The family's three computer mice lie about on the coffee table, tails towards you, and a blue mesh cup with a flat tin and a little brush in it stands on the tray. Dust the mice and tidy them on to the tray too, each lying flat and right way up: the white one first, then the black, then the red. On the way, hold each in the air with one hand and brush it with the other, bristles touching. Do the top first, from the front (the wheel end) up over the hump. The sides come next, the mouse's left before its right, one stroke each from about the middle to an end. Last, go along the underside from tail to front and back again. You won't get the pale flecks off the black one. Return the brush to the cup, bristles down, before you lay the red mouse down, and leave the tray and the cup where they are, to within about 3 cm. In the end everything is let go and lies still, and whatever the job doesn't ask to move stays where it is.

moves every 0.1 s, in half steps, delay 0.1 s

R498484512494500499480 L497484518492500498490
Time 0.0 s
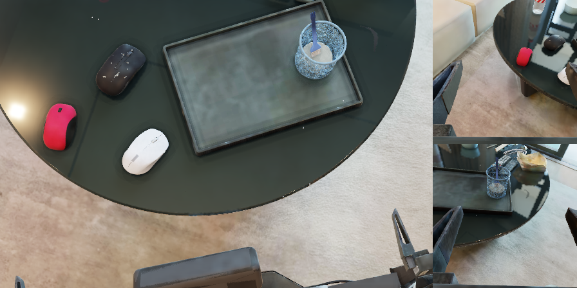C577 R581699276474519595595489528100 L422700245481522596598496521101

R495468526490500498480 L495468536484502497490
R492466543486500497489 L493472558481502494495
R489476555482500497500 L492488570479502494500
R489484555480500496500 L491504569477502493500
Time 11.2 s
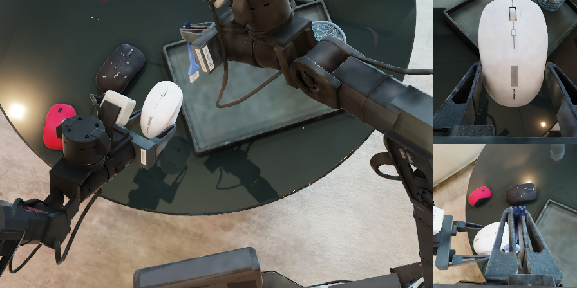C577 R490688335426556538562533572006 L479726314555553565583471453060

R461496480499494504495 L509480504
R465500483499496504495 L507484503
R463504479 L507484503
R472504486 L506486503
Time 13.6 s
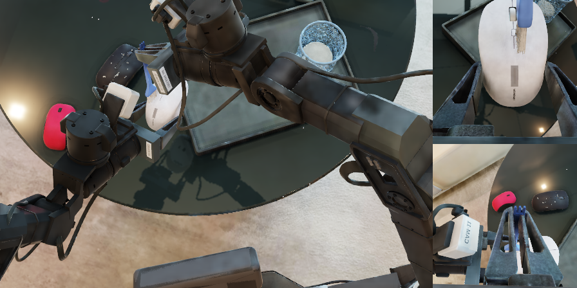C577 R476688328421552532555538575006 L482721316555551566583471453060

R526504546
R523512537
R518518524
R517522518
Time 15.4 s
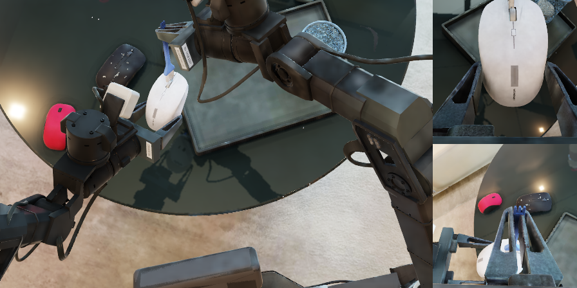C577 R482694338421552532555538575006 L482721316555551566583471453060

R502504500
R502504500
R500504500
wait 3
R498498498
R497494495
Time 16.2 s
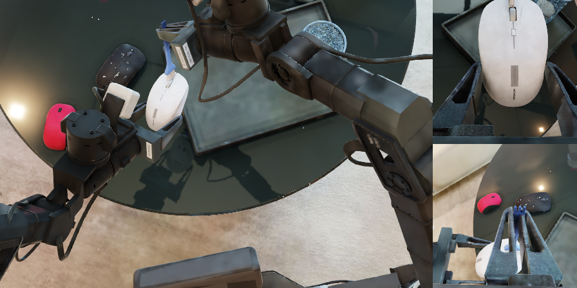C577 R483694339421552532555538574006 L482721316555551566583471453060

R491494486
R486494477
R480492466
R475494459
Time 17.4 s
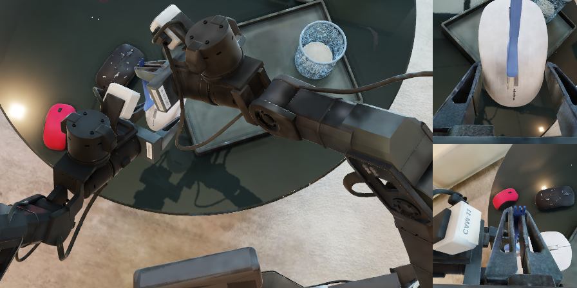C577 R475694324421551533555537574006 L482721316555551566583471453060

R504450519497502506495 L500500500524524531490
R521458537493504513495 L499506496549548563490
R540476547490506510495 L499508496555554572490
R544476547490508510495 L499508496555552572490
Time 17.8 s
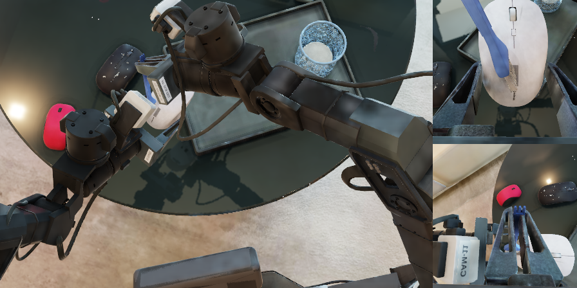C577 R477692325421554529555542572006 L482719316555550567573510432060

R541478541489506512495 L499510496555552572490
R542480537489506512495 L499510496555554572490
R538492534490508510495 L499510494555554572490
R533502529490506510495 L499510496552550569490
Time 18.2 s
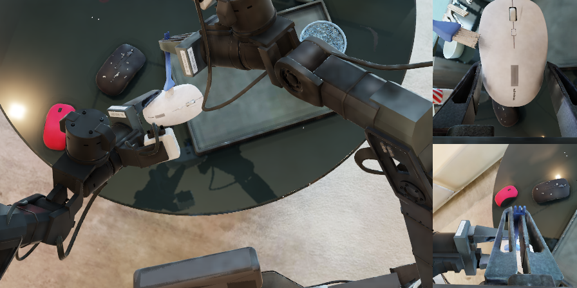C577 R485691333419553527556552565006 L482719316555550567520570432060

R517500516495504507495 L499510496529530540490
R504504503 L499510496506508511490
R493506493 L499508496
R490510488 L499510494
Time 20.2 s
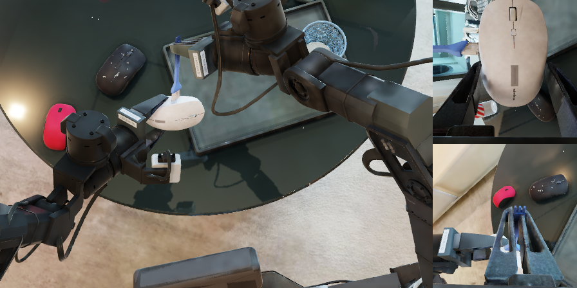C577 R487697334418550529555556562006 L482721315555552566490582444060

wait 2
R504498501
R507496503
R517498505
R525502507
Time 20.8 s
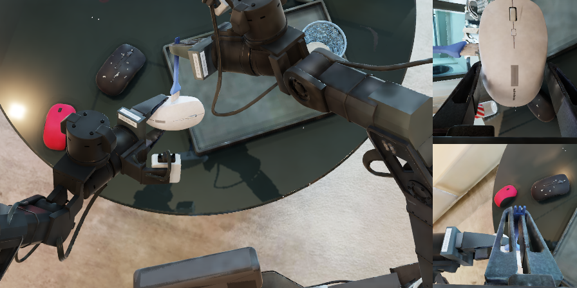C577 R487697333417549528554556562006 L482721315555551566490582444060

R533506508
R537510511500500498495
R537512511
R534512513499502496495
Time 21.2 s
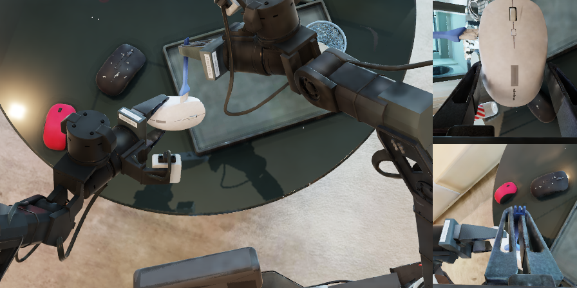C577 R491697333417549526553557563006 L483721315555551566489583445060

R531512508
R529516506499502496495
R527494519
R524470533
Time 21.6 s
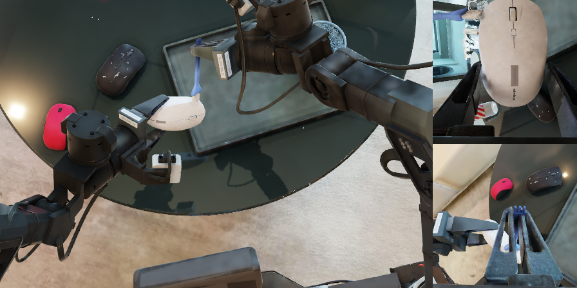C577 R495698333417551525554557562006 L482721315555551566489583445060

R512462535 L500500500475478471490
R500458533509506506495 L499514494444458442490
R491464527511506506495 L499518494439452435490
R485468526509506506495 L499516494441452436490
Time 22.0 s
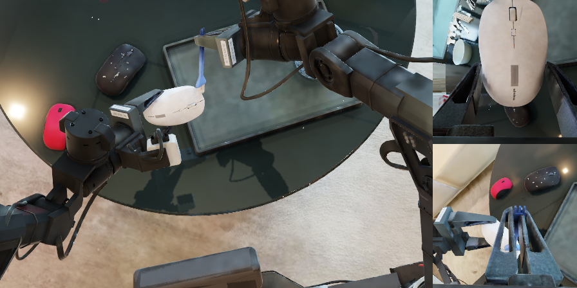C577 R497695336418552524554557561006 L483719316555550567518571432060

R475470526509506506495 L499516494440452433490
R471476525509506506495 L500518492439452435490
R465484524509506506495 L498518491439452435490
R463488523509506506495 L500518492439452435490
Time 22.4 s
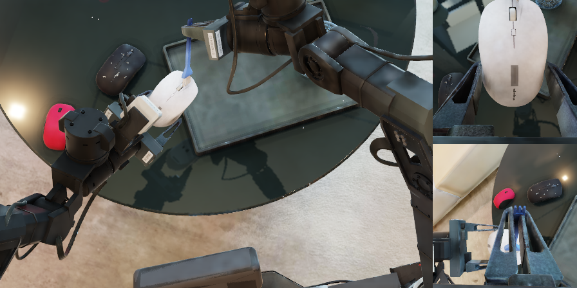C577 R491692338417549528554557562006 L482718317555549568574508433060

R459492521509506508495 L500518492439452435490
R459496521509506506495 L500518492439454435490
R475496515509506506495 L500518492439454435490
R488492512509506508495 L500518492439452435490
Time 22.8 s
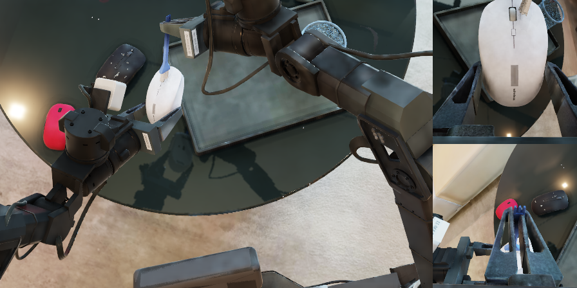C577 R483693340416545531554557562006 L482718317555548568579445475060

R502492511507506505495 L500518492439452435490
R507490507507506505495 L500518492439452435490
R511492504507506505495 L500518492439452435490
R513496498507506505495 L502516492439452435490
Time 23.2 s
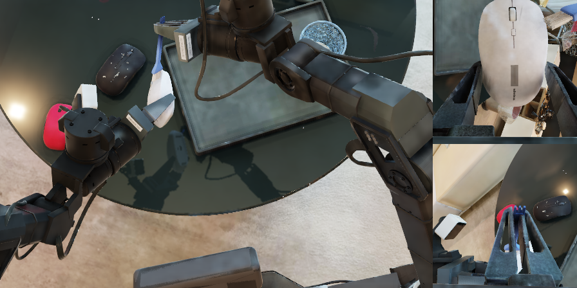C577 R481694340416542533553558562006 L482719317555548568539413531060

R511504496507506503495 L500516492464474464490
R507506493506504503495 L500516492489496496490
R507506495 L502516492
R506506499 L501514494
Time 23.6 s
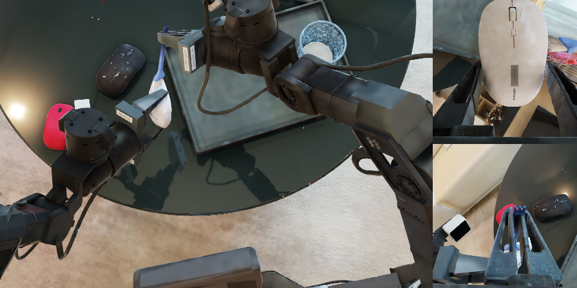C577 R482696338415540535553557563006 L482719316555549567512416552060

R504508499 L501512496
R502506498 L501512496
R503508496 L501510496
R503508496 L500504498
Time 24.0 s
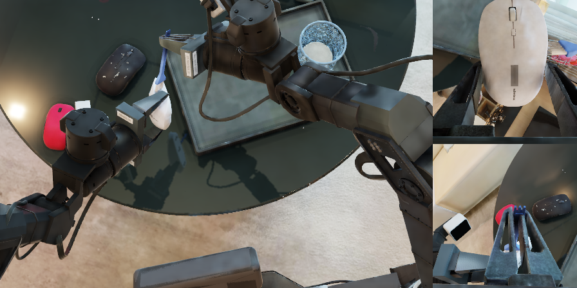C577 R483697336415538537553557563006 L482720316555551567512416553060

R502506498
R502502500
hold
hold
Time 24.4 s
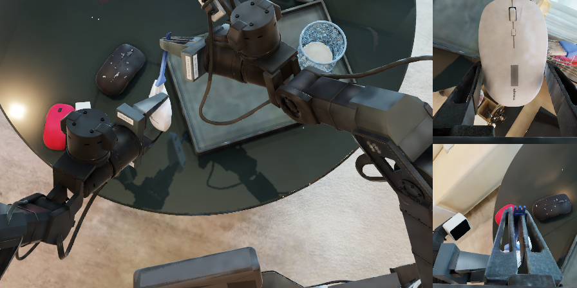C577 R483698336415538537553557563006 L482721316555551566513417554060

hold
R503500505
R502500511
R501506516
R499512524
R498516530
R500520533
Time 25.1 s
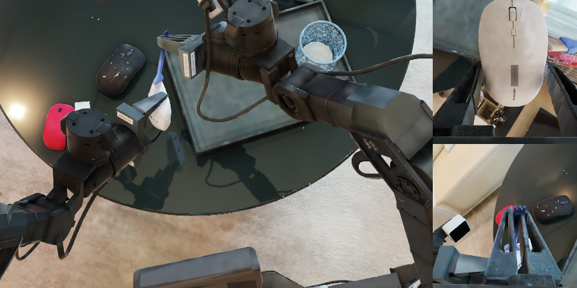C577 R482699337415538536552557563006 L482721316554551567513417554060

R502520531
R502522529
R503522527
R502524523
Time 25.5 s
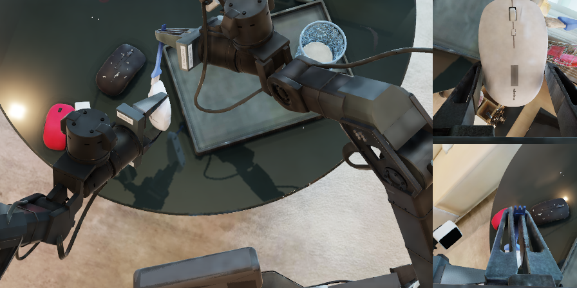C577 R481702341415538536552558563006 L482721316554551566513417554060

R506498532
R512474541
R525472527491512502495 L500498500484484478490
R535480507484524509495 L498504498464468456490
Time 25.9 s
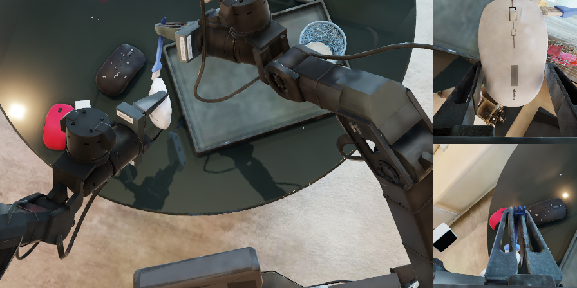C577 R481702344415540535553559561006 L482720316555550567508417555060

R541486490479526512495 L497514493454464452490
R544482484481526513495 L498518491454464452490
R545478480481526513495 L498518491454464452490
R543478476481526513495 L498518491452464452490
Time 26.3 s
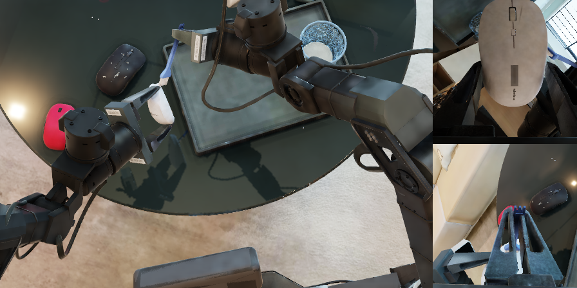C577 R488703341420542542558572539006 L482718317555548568463440571060

R542482474484522511495 L498520489455468459490
R536486474488518510495 L498520489464474466490
R530488481490516508495 L498516491470480474490
R520486492495510505495 L498516491480488486490
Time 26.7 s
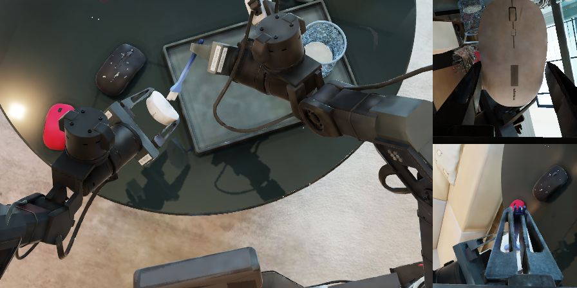C577 R495703335423544546557580519006 L482719317555548568434476571060

R506492499502506502495 L498518491489496496490
R495496503506504503495 L497516493494500501490
R492500500506502503495 L497516493
R493500503 L498516491494500501490
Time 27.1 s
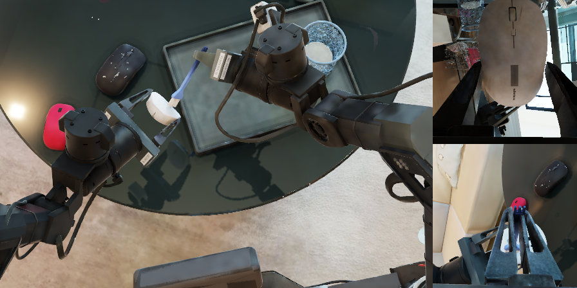C577 R496702332424543548556581517006 L482719317555549568430482569060

R493502503 L500516492494500501490
R492504500 L499512494
R492504500 L501508496
R493500503
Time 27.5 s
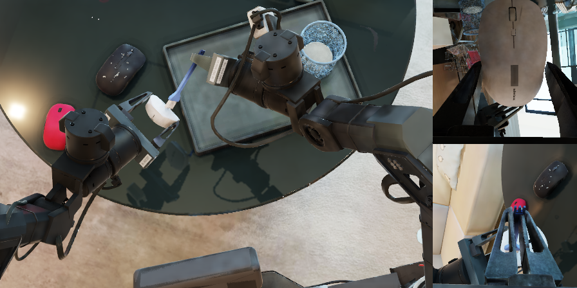C577 R495704332424543549557581517006 L482721316554551567430483570060

R495496503
R497494504
R497492504
R497492504
R497492504
R497494504
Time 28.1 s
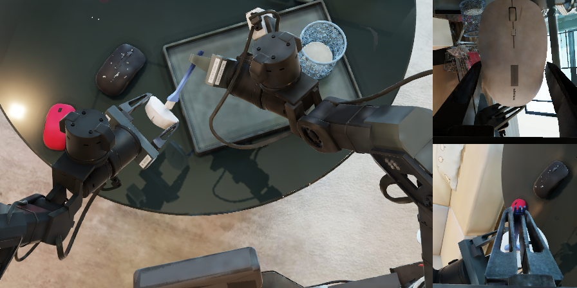C577 R494704332424543550557581517006 L482721316554551567430483570060

R499496504
hold
hold
R502502502
R503506505
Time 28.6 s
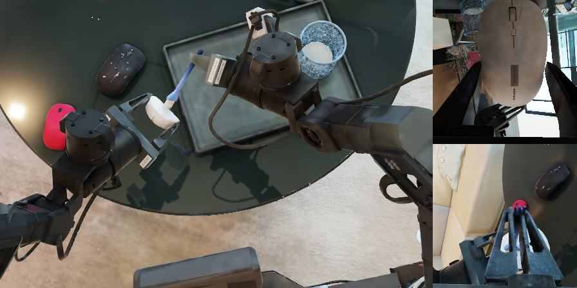C577 R494704332424542550556581517006 L482721316554551567430483570060

R503516507
R504524509
R506534509
R507542507
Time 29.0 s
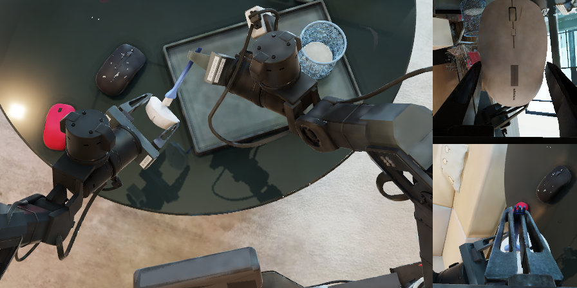C577 R493705333423540550554582519006 L482721316554551567430483570060

R507548505
R507550503495500495495 L500496502
R504542503
R504536503
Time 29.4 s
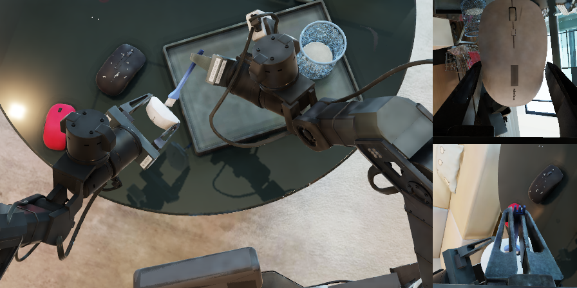C577 R494712335424541551555582517006 L482721315554551566430483570060

R504538503
R504538503
R504528501
R504524501
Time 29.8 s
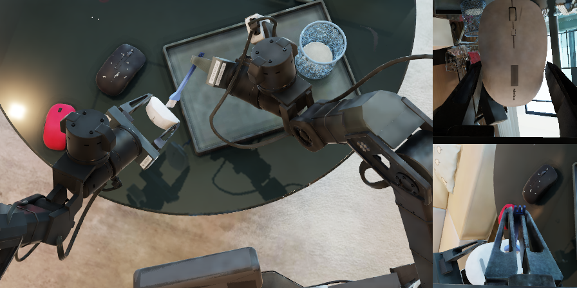C577 R494717336424541551555581517006 L482721315554551566430483570060

R502520500
R502524500
R502520498
R502518498
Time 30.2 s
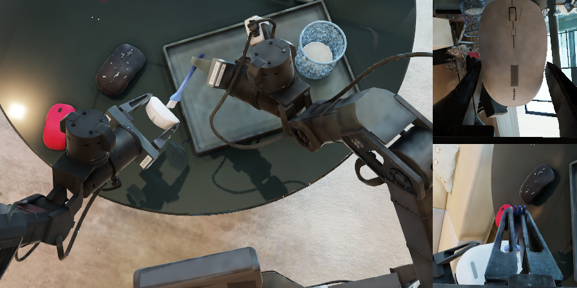C577 R494720337424541551555581517006 L482721315554551567430483570060

R502518498
R500522498
R501520496
R503514496
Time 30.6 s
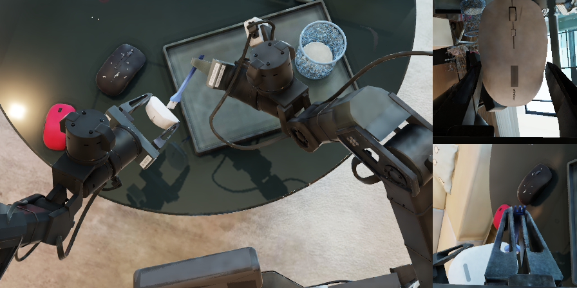C577 R494722337424541551555581517006 L482721316554551567430483570060

R503508496
R503506496
R503506496
R503506496
R501506496
R500504498
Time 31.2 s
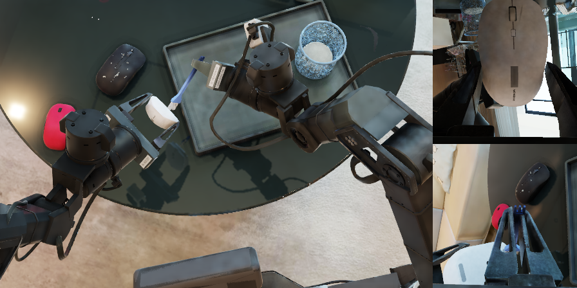C577 R494723337424541550556581517006 L482721316554551567430483570060

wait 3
R500494498
R501486496
R499474496
R497468495
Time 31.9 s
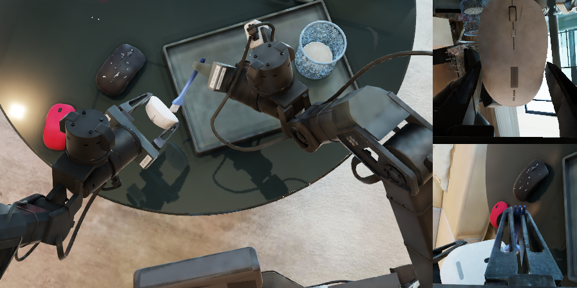C577 R495724336425544549557581516006 L482721316554551567430483570060

R495462495
R493454495505500505495 L498504500
R493448495505500505495 L498504498
R493444493505502505495 L498506498
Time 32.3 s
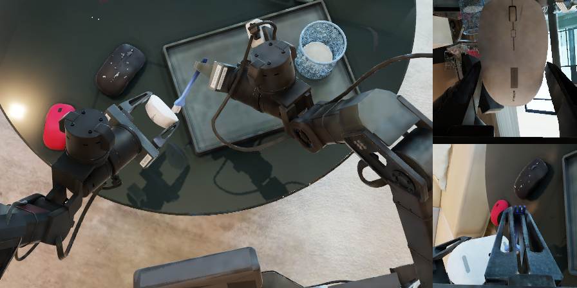C577 R495721335426545549558580515006 L482720316555550567430483570060

R493442493505502505495 L498506498
R491440494505502507495 L500506498
R491440494505500507495 L500506498
R491440492505500505495 L500504498
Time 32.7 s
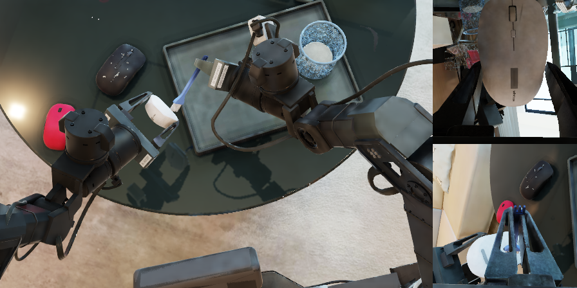C577 R496714334426545551559580515006 L482720316555550567430483570060

R488442489505500505495 L500504498
R486444489505502507495 L500504498
R496448501505500507495
R508450512505498507495
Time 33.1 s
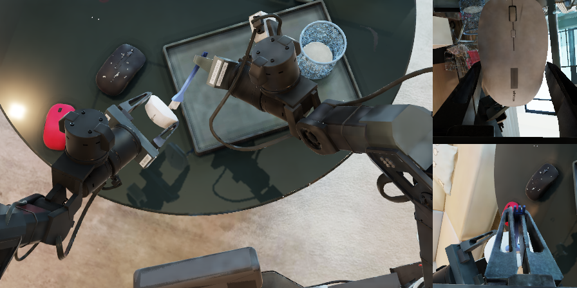C577 R496707333427545552559579515006 L482720316554550567430483570060

R524444531505498507495
R539442552505502505495
R535440550513500496495 L498502500523522529490
R515442525522490490495 L498502500548542558490
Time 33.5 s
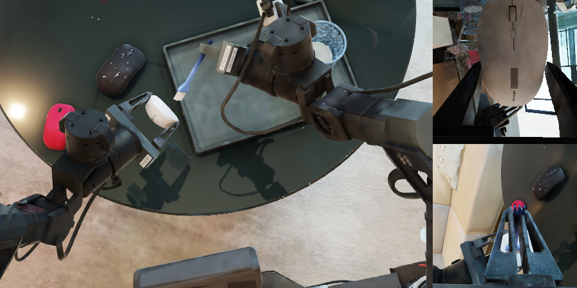C577 R499701336424544548558580518006 L482720316555550567434477571060

R503440507525484489495 L498502500552548565490
R503442507523484488495 L498502500552548565490
R503442507523482488495 L498502500552548565490
R503440507523482488495 L498502500554548566490
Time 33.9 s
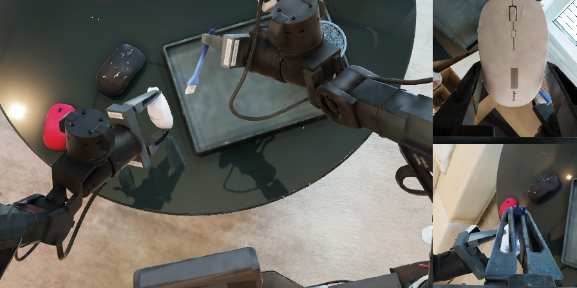C577 R499693336422546543562570536006 L482720316555550567485427567060

R504442509523484488495 L498502500554548566490
R504440509525484489495 L498502500552548565490
R504442509525484489495 L498502500552548565490
R504446509522486490495 L498502500548542558490
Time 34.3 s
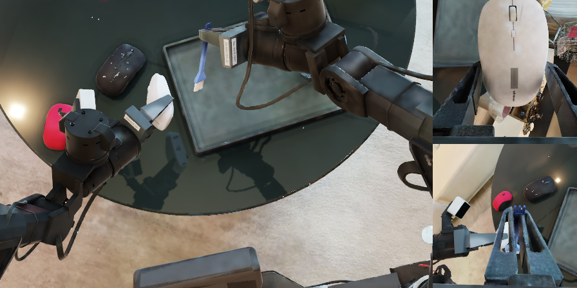C577 R499687334421549537561559553006 L482720316555550567538414533060

R504458511515492495495 L498502500530526536490
R504464511513494496495 L498502500523522529490
R504466509513494494495 L498504498526524534490
R506466511513496494495 L498504500522522531490
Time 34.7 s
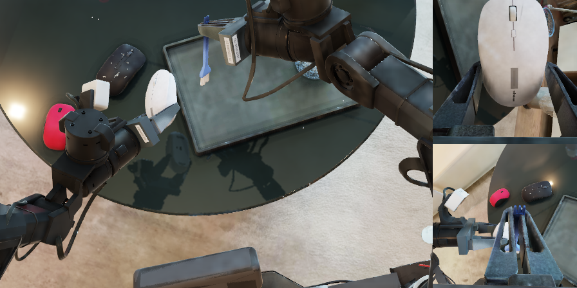C577 R499679334420551533558548566006 L482720316555550567571430493060

R504470511513496496495 L498504500521518527490
R504476511511498498495 L498502500515512519490
R504476509509498498495 L498502498524522531490
R504474509511496496495 L498504498537536548490
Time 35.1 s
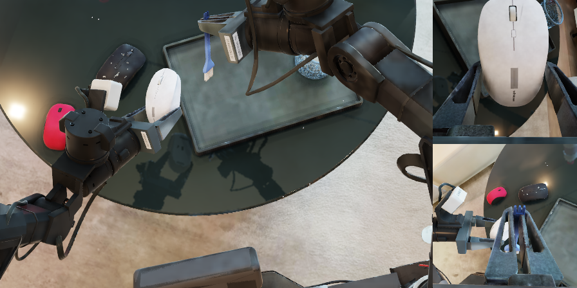C577 R499676334421552531556542571006 L482720316556550567581448471060

R504474509511498498495 L498504498531530541490
R504480511508502500495 L498504498513512519490
R504486509
R502488509
